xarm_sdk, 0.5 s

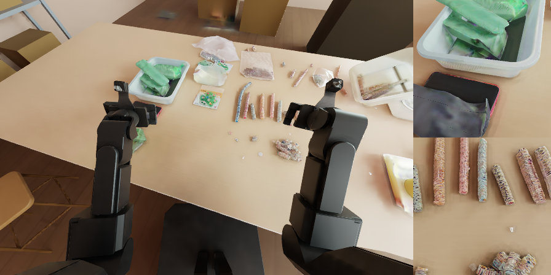R 506 -302 200, 67 -22 -71, -31 -95 0, 99. L 561 265 196, 91 8 -41, 4 -99 -12, 99. Base. Camera 218 25 562, 50 0 -86, -1 -100 0
right.set_servo_cartesian([505.5, -301.7, 199.6, 179.8, -45.1, -17.9])
right.set_gripper_position(842)
left.set_servo_cartesian([560.9, 264.9, 196.4, -163.5, -64.5, -12.9])
left.set_gripper_position(841)
base.move(0.0, 0.0, 0.0)

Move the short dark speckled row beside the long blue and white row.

right.set_servo_cartesian([505.7, -301.7, 199.9, 179.7, -45.2, -17.8])
base.move(24.6, -5.8, 1.5)
